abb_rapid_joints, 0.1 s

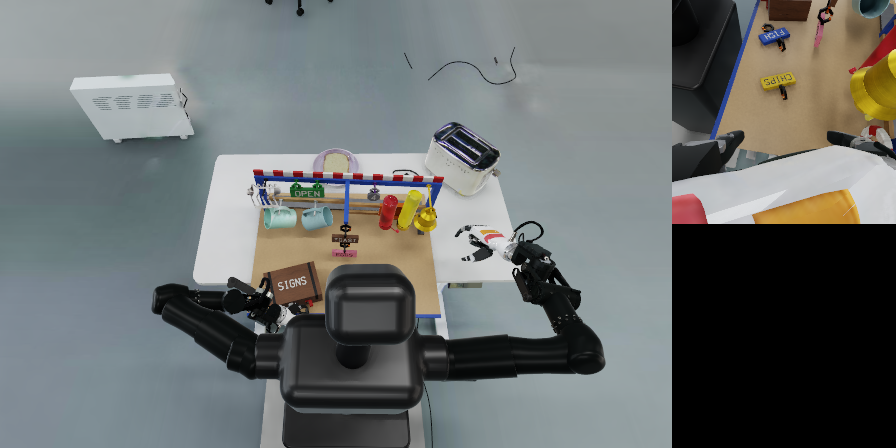R joints -3 -99 70 96 -56 12 22, 366 -345 261, -4 71 -70, 98 17 12, 69, tips -46 103 190, -50 195 197, -51 123 149, -71 125 142, -93 128 136. L joints -61 55 10 -129 -125 25 -21, 223 138 68, 79 -16 -59, -57 -53 -63, 0, tips -1 145 166, 6 172 180, 17 140 131, 32 150 122, 53 158 115. Camera -172 33 1299, 51 1 -86, 3 -100 0
T_ROB_R: MoveAbsJ [-2.8,-99.3,70.5,96.1,-56.0,11.7,22.3], vmax, fine, tool0;
T_ROB_R: g_MoveTo 68.9;
T_ROB_R: Set_thumb [-46.1,103.2,189.6];
T_ROB_R: Set_index [-49.7,194.7,196.7];
T_ROB_R: Set_middle [-51.1,123.1,148.6];
T_ROB_R: Set_ring [-71.4,124.5,141.9];
T_ROB_R: Set_little [-92.7,128.1,135.8];
T_ROB_L: MoveAbsJ [-60.8,55.5,10.2,-129.1,-125.4,25.4,-21.1], vmax, fine, tool0;
T_ROB_L: g_MoveTo 0.0;
T_ROB_L: Set_thumb [-0.9,145.4,166.3];
T_ROB_L: Set_index [5.7,172.3,179.9];
T_ROB_L: Set_middle [16.6,140.1,131.2];
T_ROB_L: Set_ring [31.9,149.5,121.6];
T_ROB_L: Set_little [52.5,158.4,115.1];

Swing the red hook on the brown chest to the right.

T_ROB_R: g_MoveTo 75.9;
T_ROB_R: Set_thumb [-46.0,104.1,189.6];
T_ROB_R: Set_index [-49.7,194.6,196.7];
T_ROB_L: MoveAbsJ [-61.3,53.4,13.5,-127.9,-126.5,23.9,-20.1], vmax, fine, tool0;
T_ROB_L: Set_thumb [-0.9,145.5,166.2];
